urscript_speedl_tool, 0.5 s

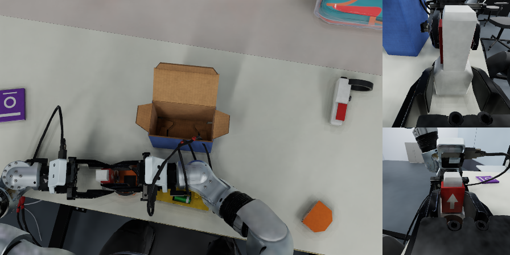R -157 819 111, -100 -1 -1, -1 0 100, 26. L -165 858 111, 98 19 1, 1 -1 -100, 42. Camera 899, 0 97 25, 100 0 0

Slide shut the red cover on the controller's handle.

speedl(in_tool([0.003, -0.001, 0.001, -0.01, -0.01, 0.01]), a=5) # right
rq_move(136) # right
speedl(in_tool([0.000, 0.000, 0.000, 0.00, 0.00, 0.00]), a=5) # left
rq_move(167) # left
